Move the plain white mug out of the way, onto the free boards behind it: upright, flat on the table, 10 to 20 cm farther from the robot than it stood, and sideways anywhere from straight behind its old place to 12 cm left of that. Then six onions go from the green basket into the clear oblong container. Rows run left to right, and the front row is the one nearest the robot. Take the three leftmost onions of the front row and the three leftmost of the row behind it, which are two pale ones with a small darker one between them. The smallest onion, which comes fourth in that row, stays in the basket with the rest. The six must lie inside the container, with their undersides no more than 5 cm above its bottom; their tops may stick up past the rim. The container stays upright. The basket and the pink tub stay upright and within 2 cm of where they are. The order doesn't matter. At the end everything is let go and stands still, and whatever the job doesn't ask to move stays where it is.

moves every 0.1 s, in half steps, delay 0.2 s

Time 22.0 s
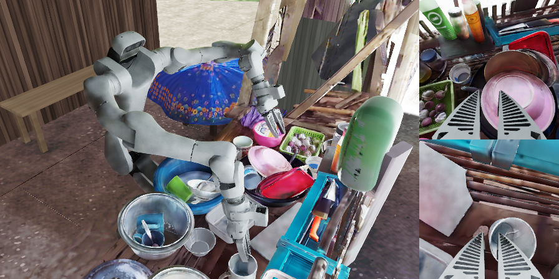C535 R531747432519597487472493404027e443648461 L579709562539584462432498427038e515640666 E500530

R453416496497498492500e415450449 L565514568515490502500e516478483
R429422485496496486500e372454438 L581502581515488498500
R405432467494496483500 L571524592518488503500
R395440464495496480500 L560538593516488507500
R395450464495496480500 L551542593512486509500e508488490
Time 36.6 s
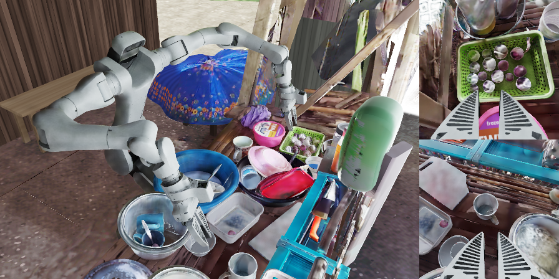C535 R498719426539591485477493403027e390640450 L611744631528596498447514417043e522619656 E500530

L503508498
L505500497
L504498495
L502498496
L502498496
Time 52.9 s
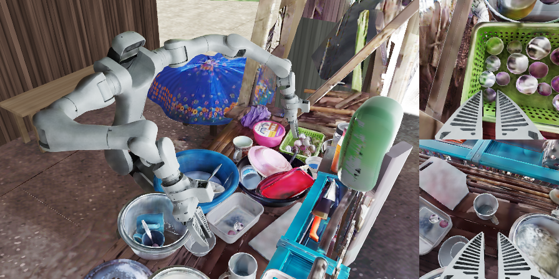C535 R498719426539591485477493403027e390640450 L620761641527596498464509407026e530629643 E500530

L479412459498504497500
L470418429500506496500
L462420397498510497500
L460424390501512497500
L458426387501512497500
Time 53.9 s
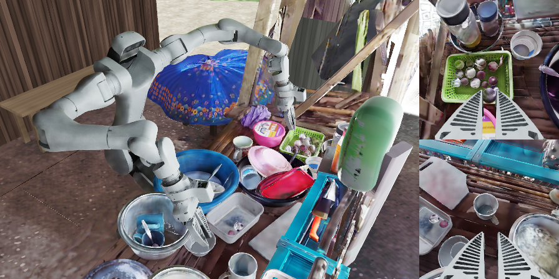C535 R498719426539591485477493403027e390640450 L602726605530595497454512412026e521612653 E500530

L449450379496514498500
L446456378496514498500
L440464377494514499500
L438470376493516500500
L435478380494516501500
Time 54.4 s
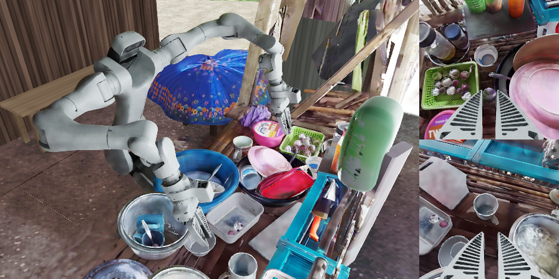C535 R498719426539591485477493403027e390640450 L589714575530595491444510418026e522604645 E500530

L431484381495516503500
L427492383497516502500
L425496382498516504500
L421502384499518506500e497470408
L419506385500518507500e492472399
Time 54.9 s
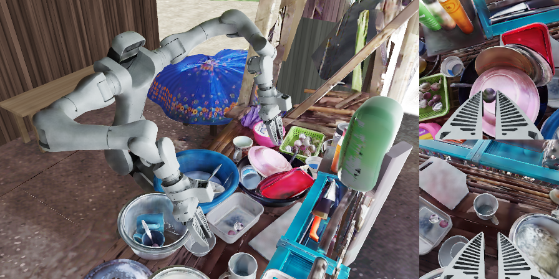C535 R498719426539591485477493403027e390640450 L574709548528595483434505425026e524599633 E500530

L419504385501520506500
L417510385503520508500
L413522389505520509500
L411528390506520510500
L421550391505518509500
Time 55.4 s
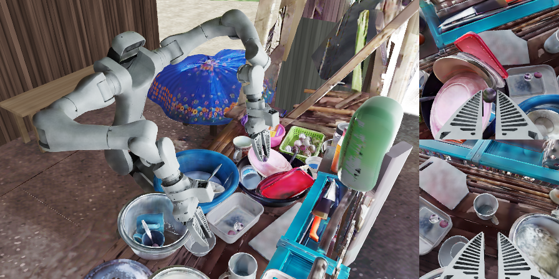C535 R498719426539591485477493403027e390640450 L553709517518596479422501437026e522595607 E500530

L430570395504516507500
L454598411503512505500
L471616424503508505500
L484628451503504505500
L485628469e506598456
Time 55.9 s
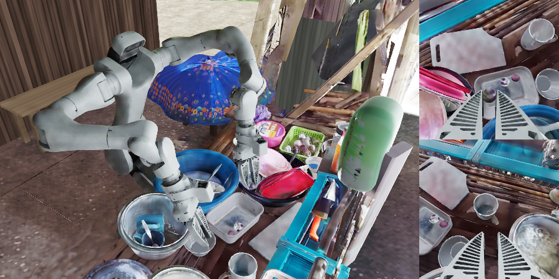C535 R498719426539591485477493403027e390640450 L539724492511597479415498447026e518605581 E500530

L488624489e512592478
L488626503
L488598500
L490572499
L493550497
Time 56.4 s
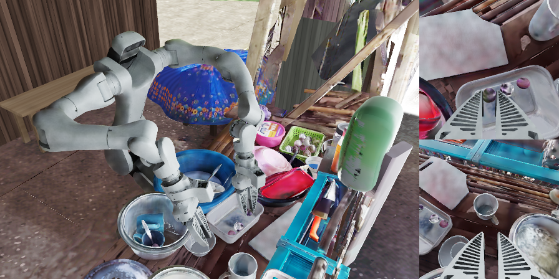C535 R498719426539591485477493403027e390640450 L538752487509598480414498449026e517625571 E500530

L496540498
L496522498e504518502
L497510499e506510506
L498506504500500500515
L499504503500500500515
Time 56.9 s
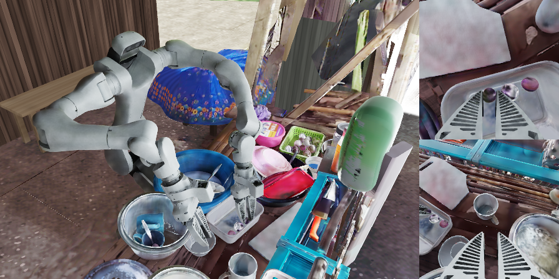C535 R498719426539591485477493403027e390640450 L538761486509598480414497448026e517632569 E500530

L500504500500500500510
hold
hold
hold
hold
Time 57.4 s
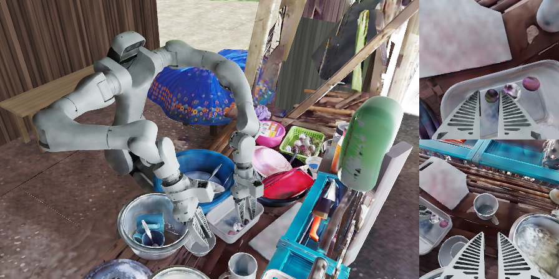C535 R498719426539591485477493403027e390640450 L538762486509598480414497449039e517632570 E500530

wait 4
L500484500
L500468500
L503428501
L503400501
L507372503
L506362510e514428541
L508360532e520422563
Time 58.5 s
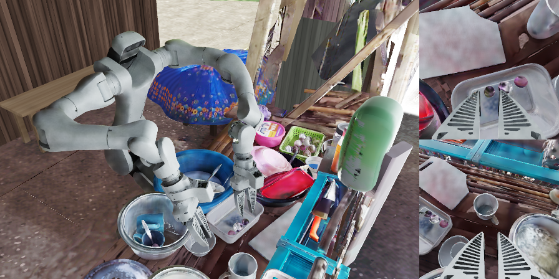C535 R498719426539591485477493403027e390640450 L536748487508598480414497449039e519624573 E500530

L509372556499498498500
L531386577497492495500
L550400592496488493500
L570430605495484491500e510432611
L581452608495480491500e502444609
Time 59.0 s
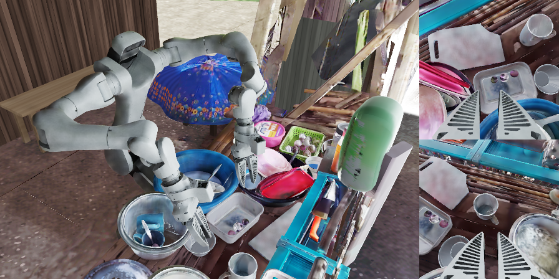C535 R498719426539591485477493403027e390640450 L538719499510598480415498447039e523607590 E500530

L587458602494480490500
L589468602494480490500
L587480611496478490500
L586486612497478492500e492490594
L581490612497480492500e487492586
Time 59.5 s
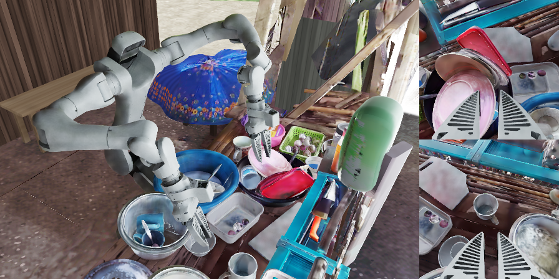C535 R498719426539591485477493403027e390640450 L557711526520596480425503434039e525598616 E500530

L581488608497482492500
L577494610500482496500
L572504616503484498500
L568512618505484497500
L565516617506484499500
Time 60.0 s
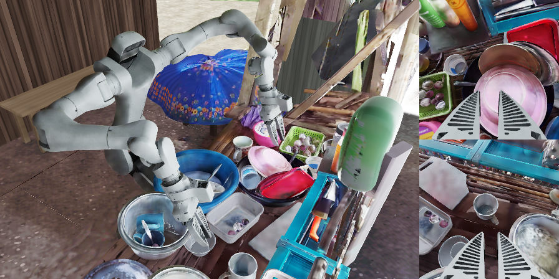C535 R498719426539591485477493403027e390640450 L577711555529595485436507423039e523599635 E500530

L564522618504486500500e490516541
L564528618504488500500
L563530614504490500500
L561540613504492502500
L554554614503494505500
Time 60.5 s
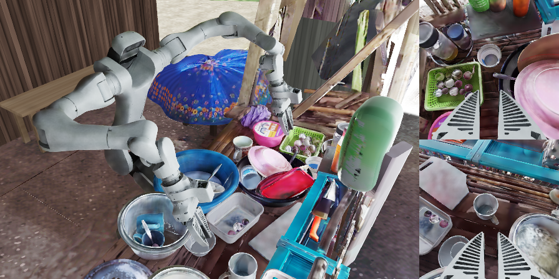C535 R498719426539591485477493403027e390640450 L594717584532595494446513417039e522604646 E500530

L553560613503496505500
L550568610504498507500
L548574607503500508500
L534586585
L526594561
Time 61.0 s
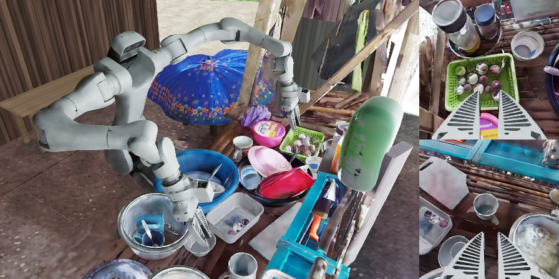C535 R498719426539591485477493403027e390640450 L610731611530596497447514416039e524612649 E500530

L512576530
L503552512
L500524500
L500510500
hold
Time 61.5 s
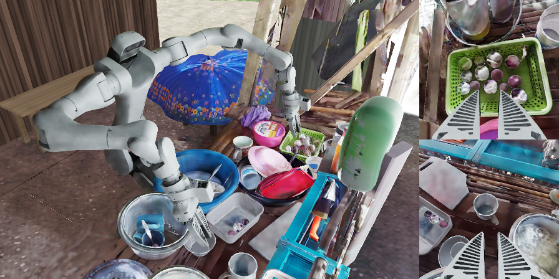C535 R498719426539591485477493403027e390640450 L614747622528596498447514416039e527619646 E500530

hold
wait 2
L503510498
L506520499
L507530500
L507534500
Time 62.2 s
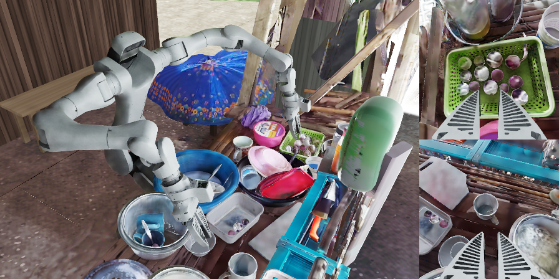C535 R498719426539591485477493403027e390640450 L615749622528596498447513416039e528620645 E500530

L507536500
L507536500
L508536502
L508534502
L508530502
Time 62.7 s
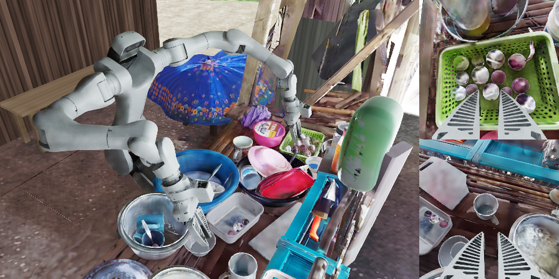C535 R498719426539591485477493403027e390640450 L617757622528596498447513416039e530624640 E500530

L507526500
L504514500
L502504499
L501500497500500500495
L501500497500500500495
